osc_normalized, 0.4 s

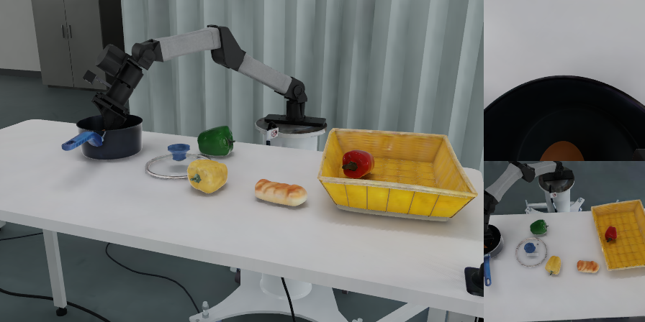R 462 -418 41, 47 -41 -78, -82 -52 -22, 41. Camera 1599 301 441, -90 -27 -34, -29 96 0

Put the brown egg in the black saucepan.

[0.009, -0.006, -0.058, 0.000, 0.000, 0.002, 0.06]
